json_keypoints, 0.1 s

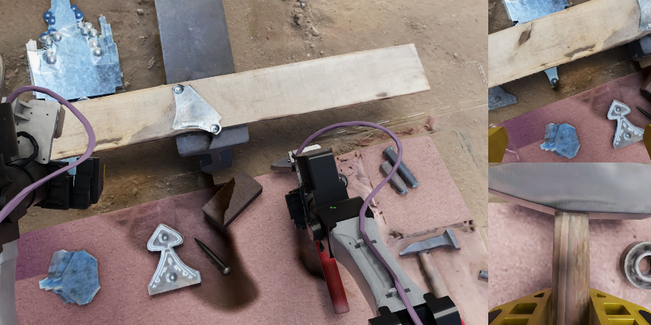R 342 -99 33, 38 11 -92, 36 -93 4, 23. L 276 276 292, 46 0 -89, 2 -100 1, 94. Camera 63 -9 1063, 31 3 -95, 11 -99 0
{"right": {"points": [297.0, -111.5, 143.2, 334.5, -79.0, 31.9, 349.7, -118.7, 33.5]}, "left": {"points": [220.9, 275.6, 398.8, 277.3, 218.7, 292.7, 275.3, 333.0, 291.9]}}

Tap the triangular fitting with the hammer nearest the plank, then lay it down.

{"right": {"points": [299.1, -111.5, 125.0, 341.8, -85.0, 15.6, 349.3, -103.5, 15.9]}, "left": {"points": [220.9, 275.6, 398.9, 277.2, 218.6, 292.8, 275.2, 333.0, 292.0]}}
